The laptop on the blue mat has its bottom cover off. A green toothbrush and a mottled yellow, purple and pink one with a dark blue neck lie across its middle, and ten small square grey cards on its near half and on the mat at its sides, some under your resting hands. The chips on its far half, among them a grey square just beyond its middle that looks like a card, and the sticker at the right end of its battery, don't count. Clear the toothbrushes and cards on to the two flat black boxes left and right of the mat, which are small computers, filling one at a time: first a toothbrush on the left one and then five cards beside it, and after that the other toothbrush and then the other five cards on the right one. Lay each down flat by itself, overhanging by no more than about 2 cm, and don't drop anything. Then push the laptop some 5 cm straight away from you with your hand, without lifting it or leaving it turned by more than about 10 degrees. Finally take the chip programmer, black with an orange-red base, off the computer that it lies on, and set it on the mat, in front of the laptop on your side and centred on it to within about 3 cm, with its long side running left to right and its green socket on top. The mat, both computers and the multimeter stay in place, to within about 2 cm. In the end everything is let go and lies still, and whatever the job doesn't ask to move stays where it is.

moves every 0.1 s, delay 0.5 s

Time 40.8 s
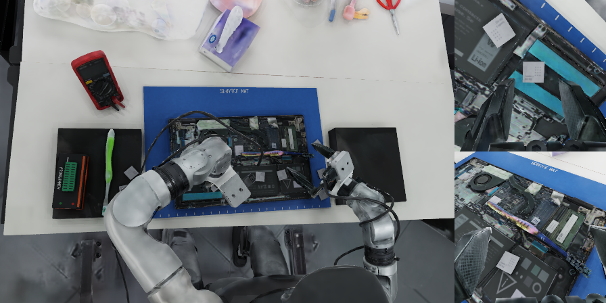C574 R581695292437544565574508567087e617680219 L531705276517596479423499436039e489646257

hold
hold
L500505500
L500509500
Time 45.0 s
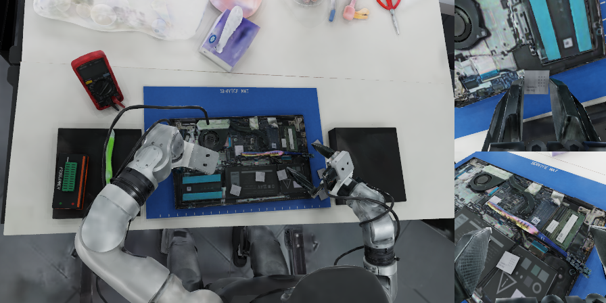C574 R581695292437544565574508567087e617680219 L510700285526596494478499402021e480642248

L470497518501474500490
L470498518501475500490
L479499513501483500490
L482501511500487499490
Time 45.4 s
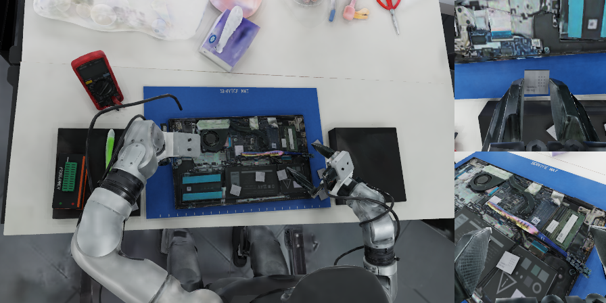C574 R581695292437544565574508567087e617680219 L501700290526596501506499400021e479642247

L482502510500488499490
L483502511501488499490
L487501508501491499490
L491503506501493499490
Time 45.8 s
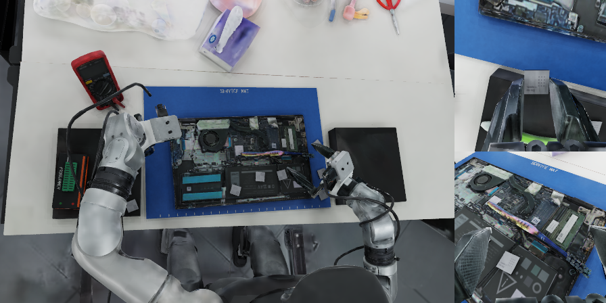C574 R581695292437544565574508567087e617680219 L492700295524597508533500406021e479642247

L493505504500495499490
L494506503500495500490
L495506503501495500490
L495505503501496500490
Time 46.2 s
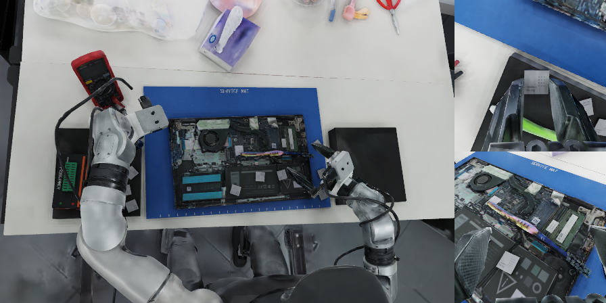C574 R581695292437544565574508567087e617680219 L486701298523597512546501411021e480644249

L496505503501497500490
L497506502
L498504501
L498501502501499499514
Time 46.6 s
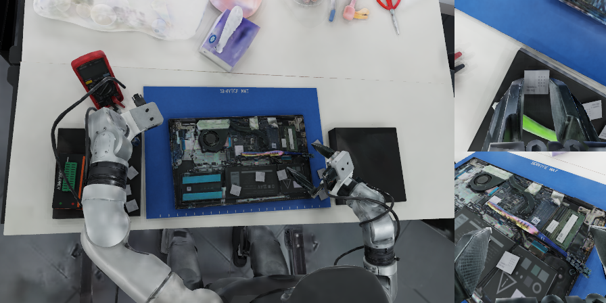C574 R581695292437544565574508567087e617680219 L484703299522597513550500414021e481645250

L499500501500499499514
L499500501500499500512
hold
hold
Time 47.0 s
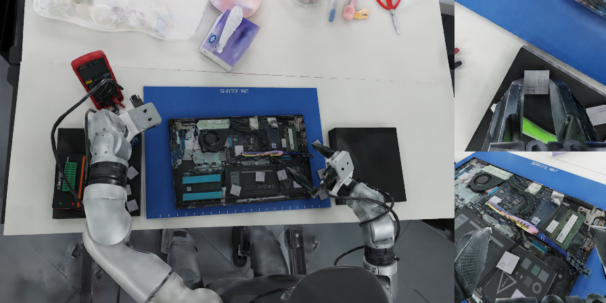C574 R581695292437544565574508567087e617680219 L483705299522597514552500415021e482647250

hold
hold
hold
hold
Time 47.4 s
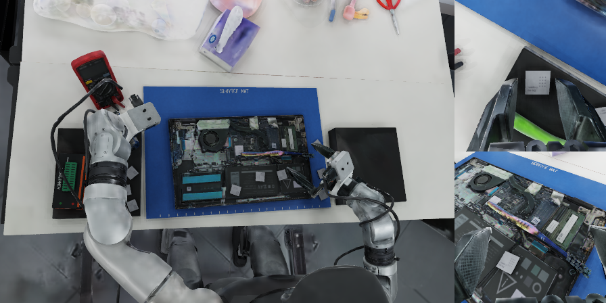C574 R581695292437544565574508567087e617680219 L483705299522596514553500415034e482647251

hold
hold
L502490499500501500506
L504481498500502500506
L517480492500506499500
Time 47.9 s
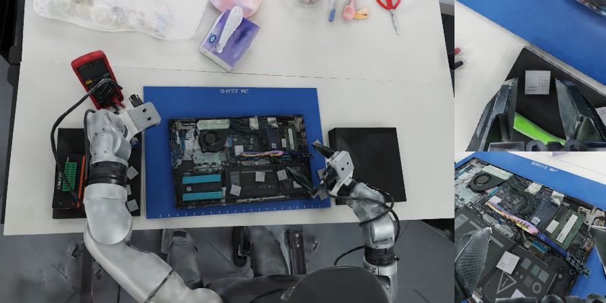C574 R581695292437544565574508567087e617680219 L483705299522597514553500415034e482647250

L526485486500509499500
L535493482500512499500
L539498482500515500500
L541501482500515499500
L539501483501516499500
L539501482501517499500
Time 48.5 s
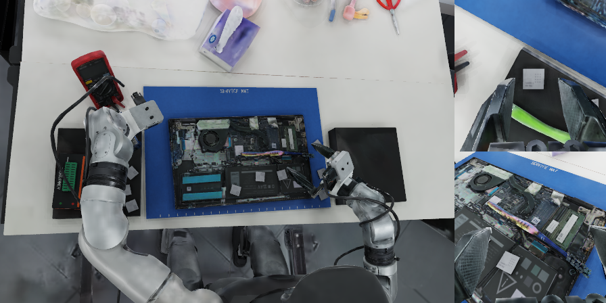C574 R581695292437544565574508567087e617680219 L485700298522597514551501414039e480644249

L534501485501515500500
L535501485501516500500
L537502484501517499500
L533502485501515499500
